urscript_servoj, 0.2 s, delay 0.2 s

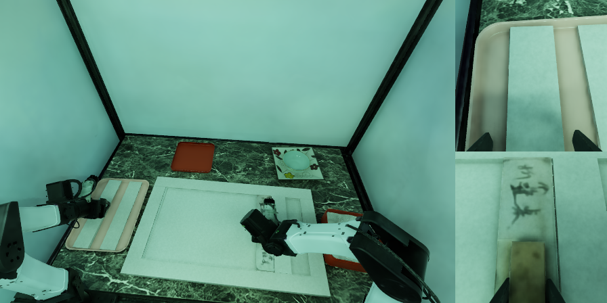R joints 58 104 52 -14 33 50, 281 -145 34, 63 -2 -77, -4 -100 0, 29. L joints 24 85 28 5 16 20, 319 489 36, 65 -1 -76, -2 -100 -1, 72. Camera -111 -31 817, 69 5 -72, 8 -100 1
servoj([1.0141, 1.8149, 0.9065, -0.2428, 0.5759, 0.8801]) # right
rq_move(177) # right
servoj([0.4134, 1.4773, 0.4934, 0.0842, 0.2708, 0.3431]) # left
rq_move(61) # left

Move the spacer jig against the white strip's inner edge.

servoj([1.0123, 1.8124, 0.9013, -0.2457, 0.5738, 0.8871]) # right
rq_move(208) # right
servoj([0.4138, 1.5003, 0.4620, 0.1168, 0.2688, 0.3417]) # left
rq_move(62) # left
